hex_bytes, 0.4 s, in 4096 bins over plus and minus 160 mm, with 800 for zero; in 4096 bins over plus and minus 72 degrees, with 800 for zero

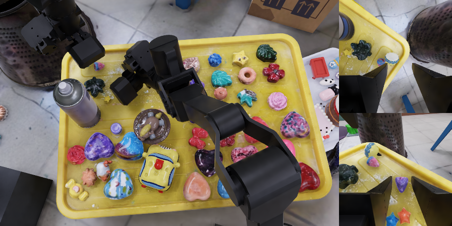R -97 661 352, -62 51 59, 69 2 72, 33. L -217 594 367, -11 99 6, -61 -11 78, 44. Camera 679, 0 95 32, 100 0 0

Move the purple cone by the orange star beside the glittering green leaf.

7DA7F085D81480A7FF9F48008008008008008007A0
